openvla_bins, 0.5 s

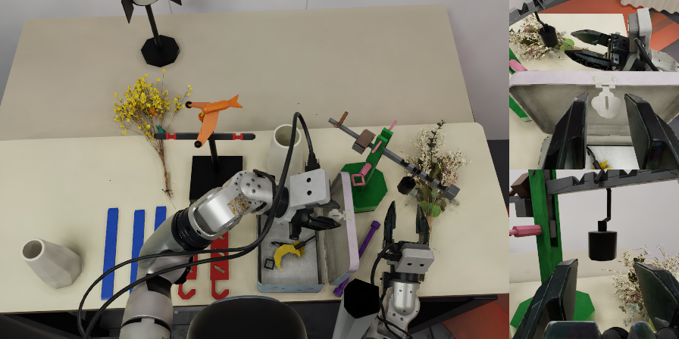R 279 72 811, 11 -97 22, 99 10 -5, 42. L 129 74 715, 87 23 43, 0 89 -47, 26. Camera 864, -1 -46 -89

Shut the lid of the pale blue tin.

128 128 128 128 128 128 129 128 127 128 130 128 127 54
